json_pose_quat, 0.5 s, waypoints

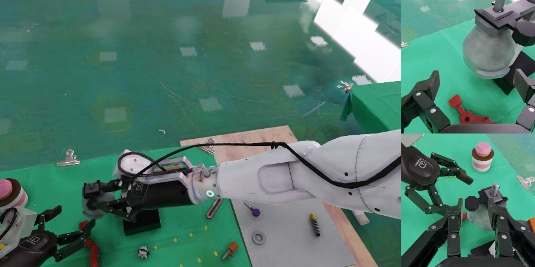R 504 76 241, 29 82 -49, 95 -32 1, 35. L 519 155 144, 72 -49 -48, -53 -85 8, 96. Camera 220 -48 763, 63 -19 -75, -20 -98 7
{"right": {"position": [0.504, 0.076, 0.241], "rotation": [0.290, -0.702, -0.504, -0.411], "gripper": 0.035}, "left": {"position": [0.519, 0.155, 0.144], "rotation": [0.171, 0.833, -0.218, 0.479], "gripper": 0.096}}

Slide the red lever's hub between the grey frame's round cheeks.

{"right": {"position": [0.502, 0.076, 0.240], "rotation": [0.289, -0.702, -0.506, -0.410]}, "left": {"position": [0.492, 0.165, 0.092], "rotation": [0.203, 0.944, -0.031, 0.260], "gripper": 0.028}}
